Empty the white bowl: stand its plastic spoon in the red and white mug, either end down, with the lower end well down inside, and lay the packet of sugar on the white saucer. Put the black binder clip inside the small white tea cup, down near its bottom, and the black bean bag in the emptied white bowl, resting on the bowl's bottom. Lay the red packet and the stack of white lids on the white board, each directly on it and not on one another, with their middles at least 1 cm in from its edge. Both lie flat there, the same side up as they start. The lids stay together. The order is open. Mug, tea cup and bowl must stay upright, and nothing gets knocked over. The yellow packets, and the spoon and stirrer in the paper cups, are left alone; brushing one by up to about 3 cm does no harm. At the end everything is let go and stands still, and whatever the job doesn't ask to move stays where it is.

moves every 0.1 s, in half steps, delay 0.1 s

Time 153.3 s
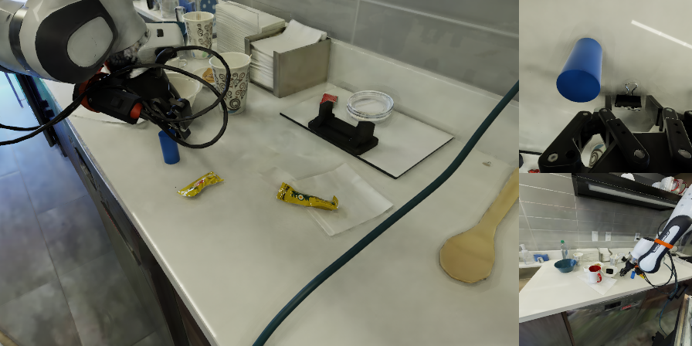C539 R456596401518594528416500554047e413449326

R504498501504504499500
hold
hold
R497500497
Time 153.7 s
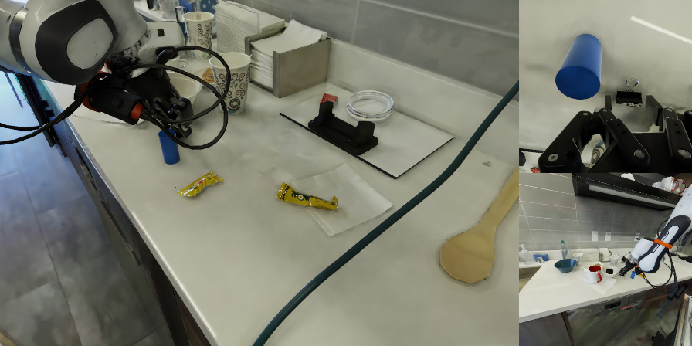C539 R457595402519594530417500555047e413449326

R498500495
R498500495
R498500495
R499498496
hold
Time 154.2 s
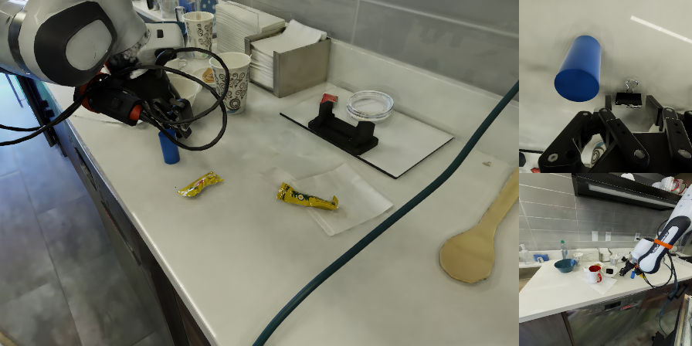C539 R457596402519594530417499556047e413449326

hold
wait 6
R498498499500500500460
R498498499500500500460
R498500499500500500460
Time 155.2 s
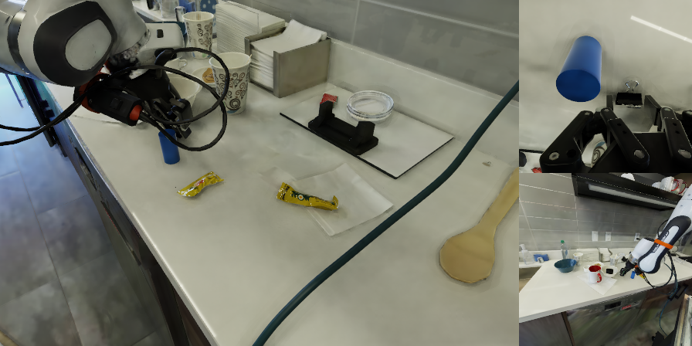C539 R457595401519593530417499556033e413449326

R498500499500500500467
R500500500500500500469
R500500500500500500469
R500500500500500500469
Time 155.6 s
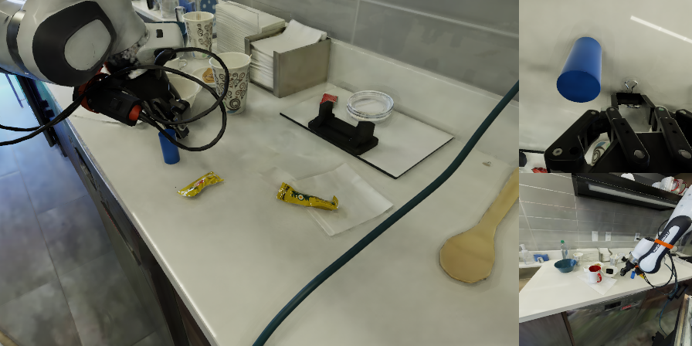C539 R457595401519593530417499556032e412448325

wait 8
R499468502
R499436502
R498396512497502503490
R493370521494502506490
R491368550492504510490e506464394
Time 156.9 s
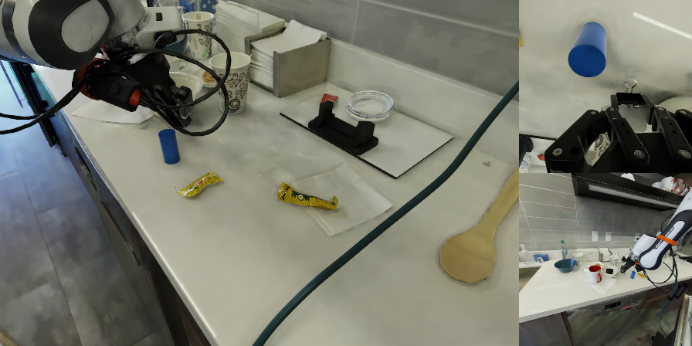C539 R459587403521593530417501556032e410446320

R499372576490508509490e508478429
R512402591491508507490
R520438600490506503490
R522470601489506500490
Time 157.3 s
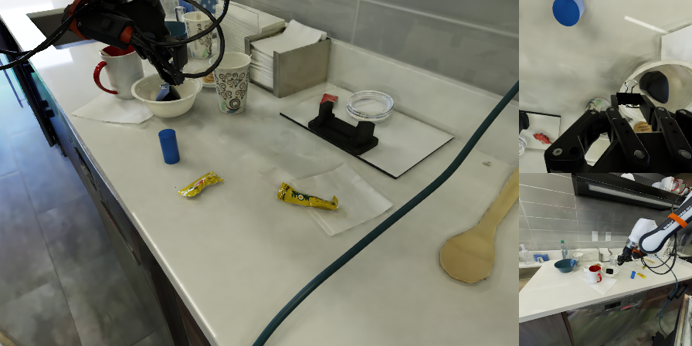C539 R457568414515595529419495558032e409443310

R520494607488504498490
R518506612486502497490
R519512615487502495490
R514514615487502495490
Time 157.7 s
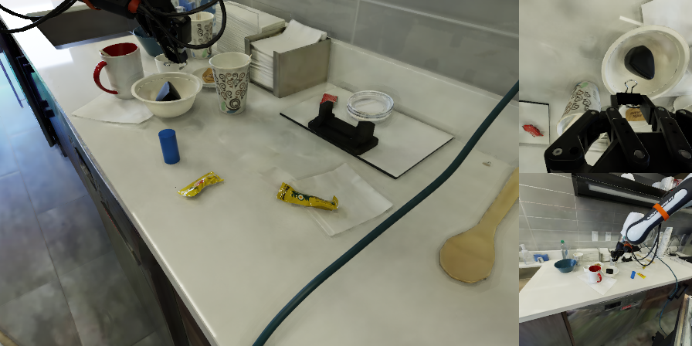C539 R457565425513596526420495560032e406445318

R510514616486502497490
R504512614488502498490
R494512614487502500490
R486512612489502500490
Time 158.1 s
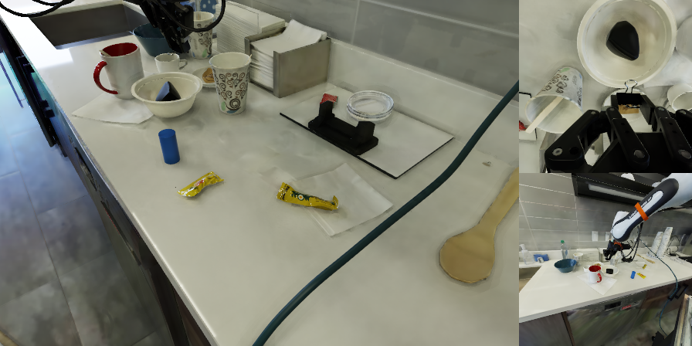C539 R455566440513596523421496561032e402451330

R480512612489504500490
R472512609489504500490
R465512606489506500490
R461512605489506500490
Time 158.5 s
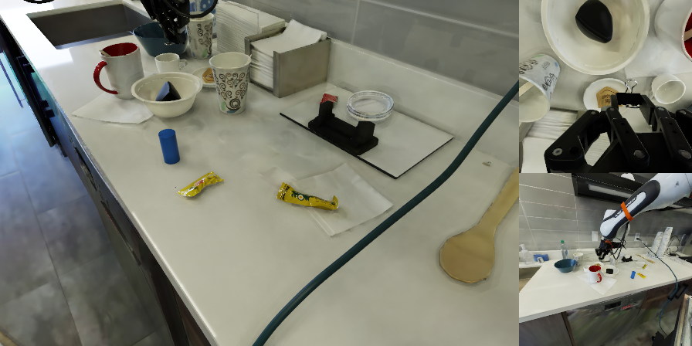C539 R450565453512597520421497561032e399457340

R458516602491506501490
R460518596491506501490
R466520585492506499490
R478520569492506499490
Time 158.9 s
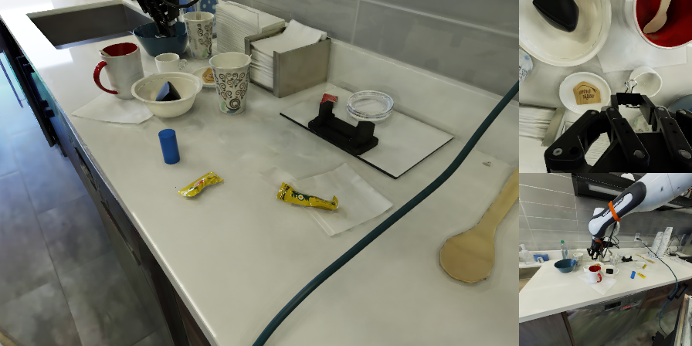C539 R443565465511598517422497562032e397464347

R483522560494506500490
R486522550494504500490
R487522544494504500490
R488522540494504500490
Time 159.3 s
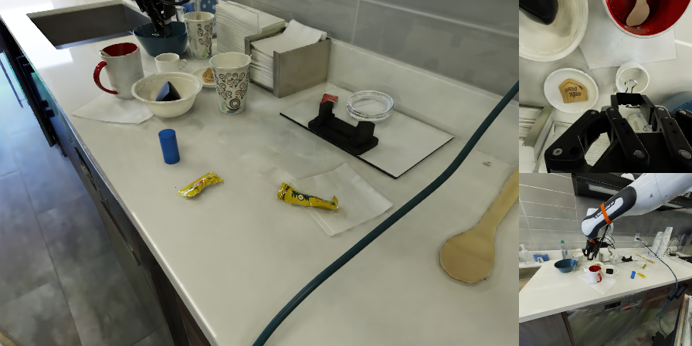C539 R439567473510598516423498563032e396470353

R487520536494504500490
R489518530
R493522525
R494526523
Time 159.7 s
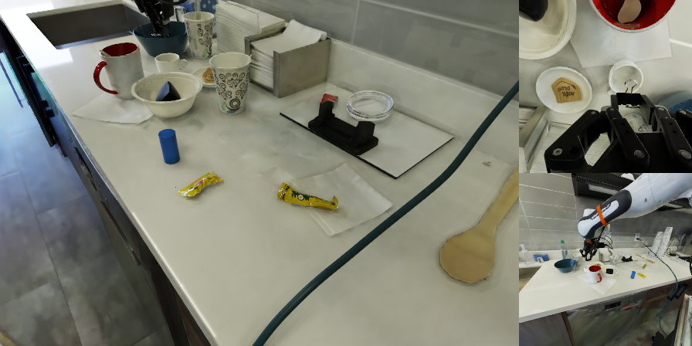C539 R437568476510598515423499564032e396473355

R495530520
R496526518
R497520516
R497514514
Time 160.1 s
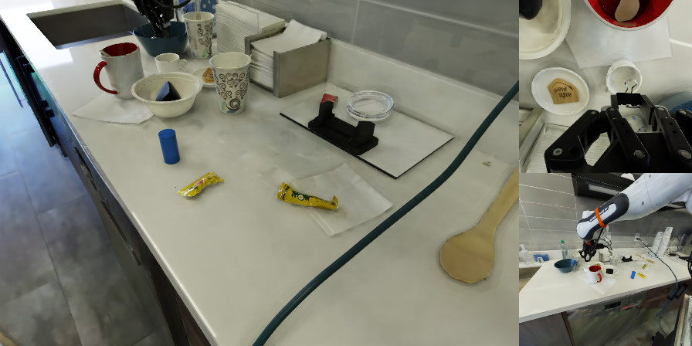C539 R437570477511598514423499564032e396475356

R496512511
R496512511
R497512509
R499510510
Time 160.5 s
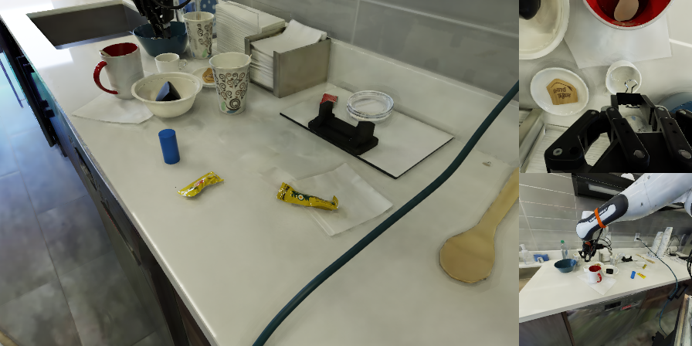C539 R437571477510598514423499564032e396476357

R499508508
R500504506
hold
hold
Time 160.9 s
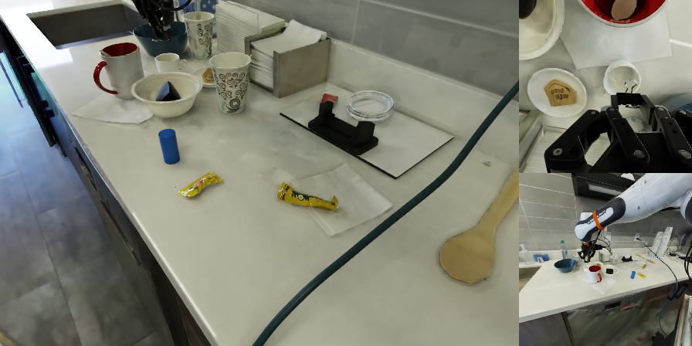C539 R437572478511599513424500565032e397478358

R501496498
R501496498
R499498496
R499498496
R499498496
R499498496
R499498496
R499498496
R499498496
R499498496
R499498496
R499498496
R499498496
R499500496
R499500496
R499500497
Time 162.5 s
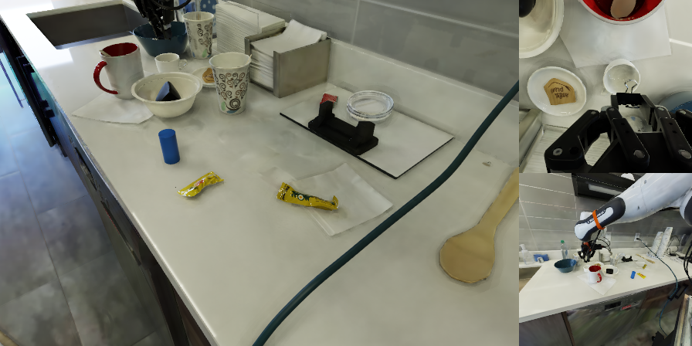C539 R437572478511599513424500565032e397478358

R499500497
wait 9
R502520501
R502536501
R501546503
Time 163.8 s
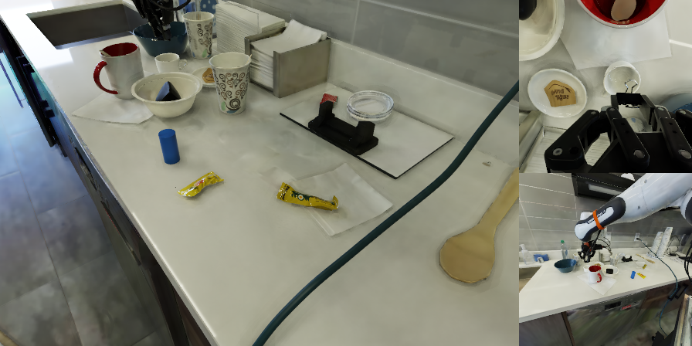C539 R436572478510599512424500565032e397478358

R504548508
R506546513
R507542515
R509536518
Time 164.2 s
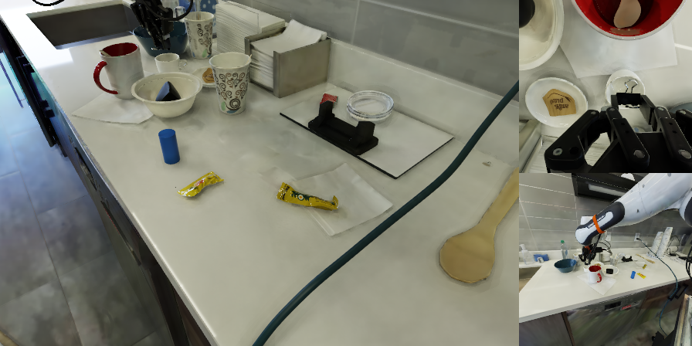C539 R436578476510599511424501565032e396479359

R509532518
R509530518
R509530518
R508530520
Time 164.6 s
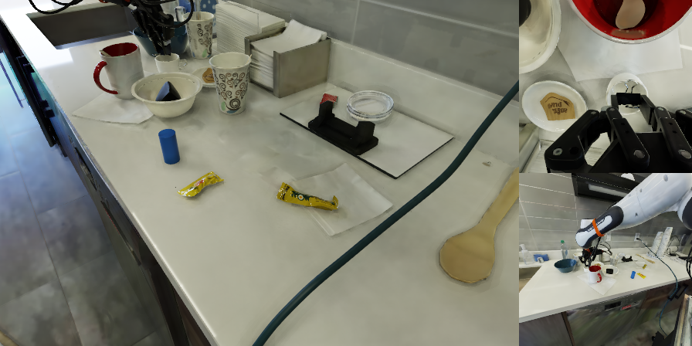C539 R436581476511599510424502565032e396480360

R508524520506500500490
R508520520506500500490
R508514520506500502490
R507512517
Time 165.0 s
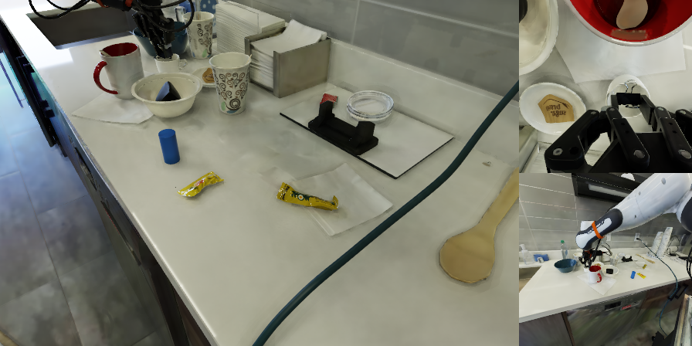C539 R436583476511599511424502565032e396481360

R506512519
R507510517
R505508515
R502504511
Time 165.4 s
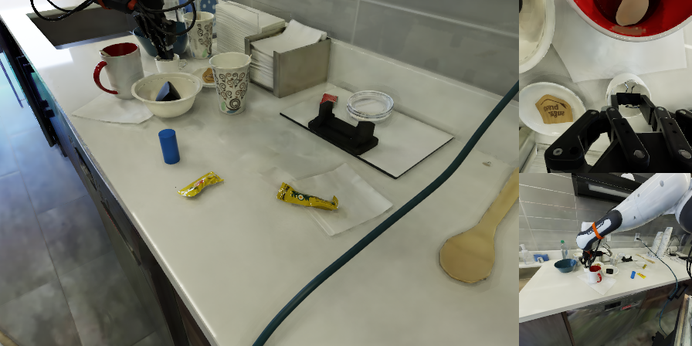C539 R437584477510599512424500565032e397481360

R500500511
R499498508
R499498504
hold
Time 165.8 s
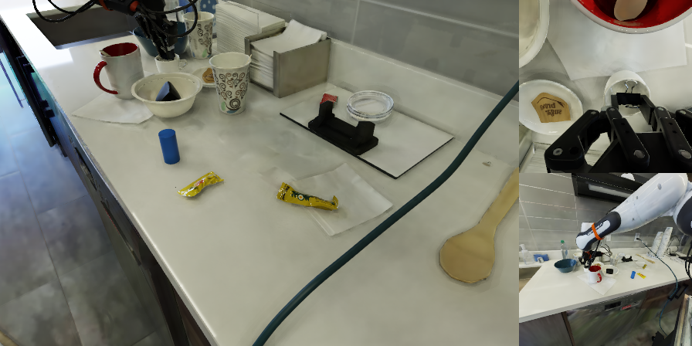C539 R437584478510599513424499564032e397482361

hold
hold
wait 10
R501498498500500500514
R500498500500500500509
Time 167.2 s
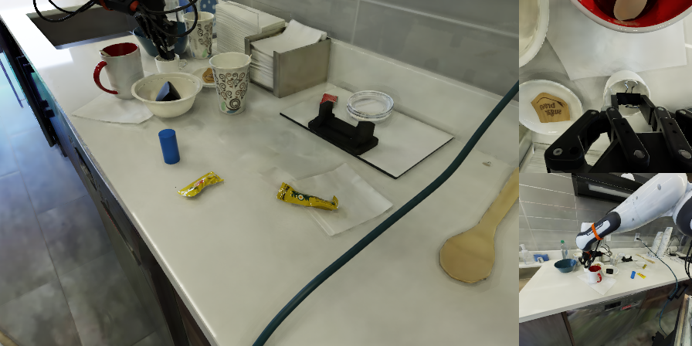C539 R437585478510599513424499564032e397483361

R500498500500500500509
hold
hold
hold
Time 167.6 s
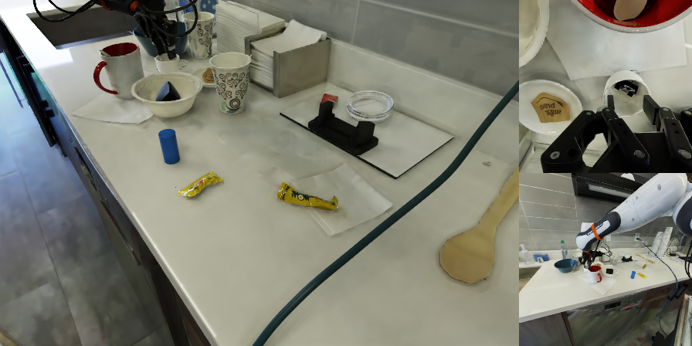C539 R437585478510599513424499564041e397483361

hold
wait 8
R498466493
R498432487
R496396475
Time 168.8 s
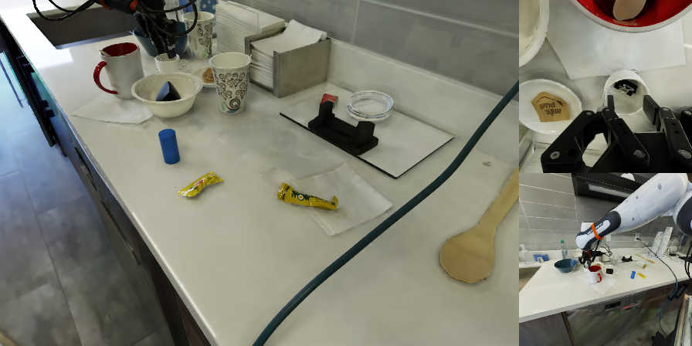C539 R437582478510599513424499565041e397481360

R496370463
R493376453
R491394448
R492428451
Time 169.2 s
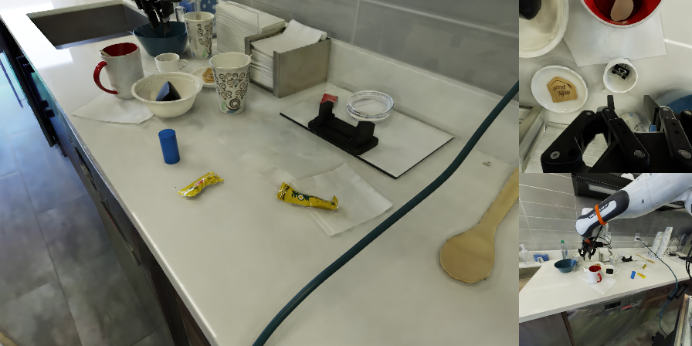C539 R436565477509599514423498564041e397474356

R494454456
R497482465498502495500
R499498474498504495500
R501506479498504495500
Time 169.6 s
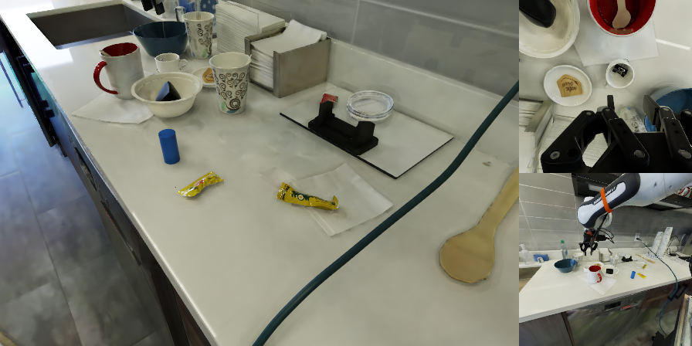C539 R435556473508599514423497564041e397468351

R502508484498504495500
R503506484498504495500
R503506486499504496500
R500504489
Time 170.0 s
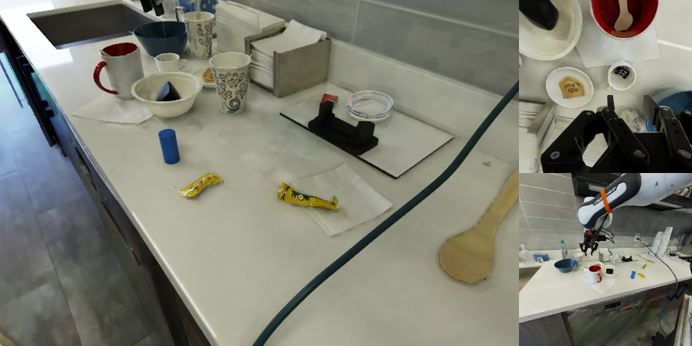C539 R436557472509599513423499564041e396467350

R500500494
hold
R503498503
R503500503
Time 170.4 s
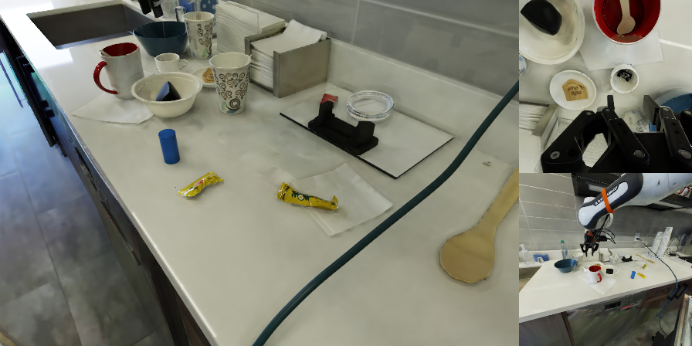C539 R435557470510599512424500565041e396466350

R501502503
hold
hold
hold
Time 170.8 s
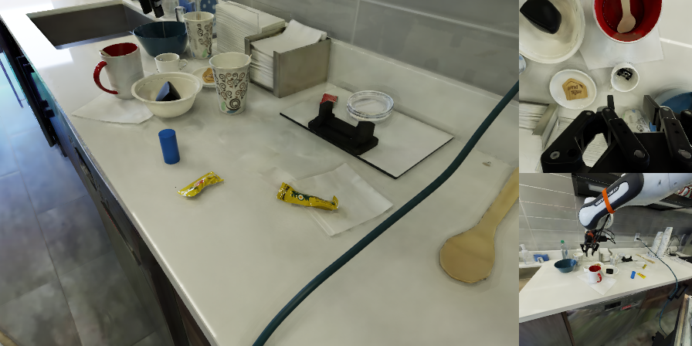C539 R436557470510599513424499565041e396466349

hold
hold
hold
hold
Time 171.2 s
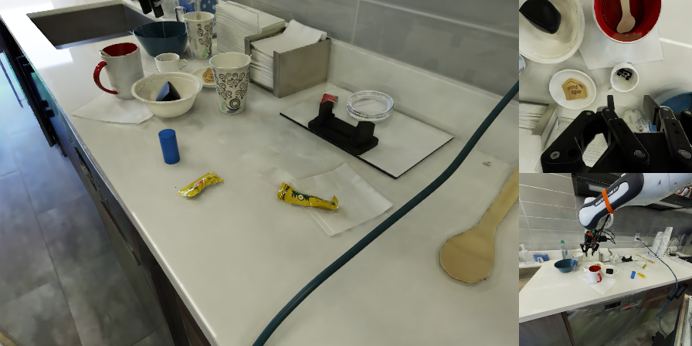C539 R435557471510599513424499565041e396466349

hold
hold
hold
hold
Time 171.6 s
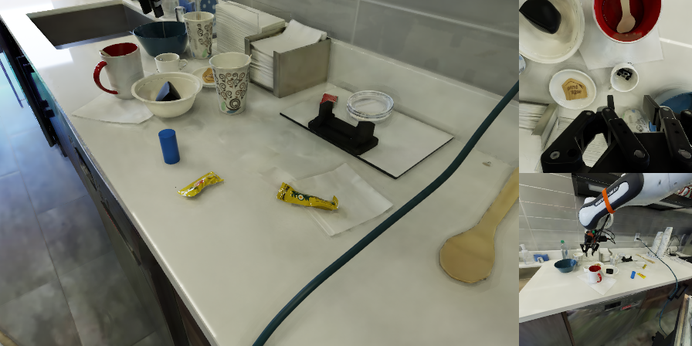C539 R435557471510599513424499565041e396466349

hold
hold
hold
hold
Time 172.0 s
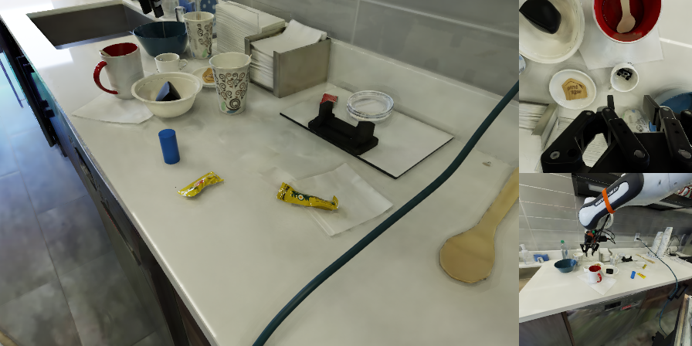C539 R435557471510599513424499565041e396466349

done
